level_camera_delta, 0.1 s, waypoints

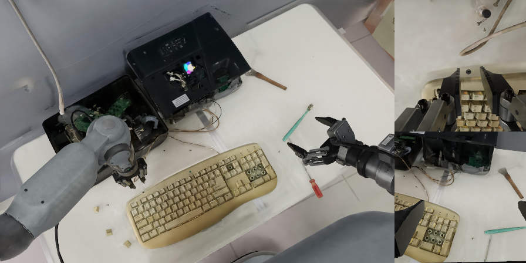R 255 801 324, -54 58 61, 74 -1 67, 100. L -170 1012 241, 9 99 -14, 85 0 53, 21. Camera 1052, 0 93 37, 100 0 0

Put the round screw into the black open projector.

L507518488503501502501
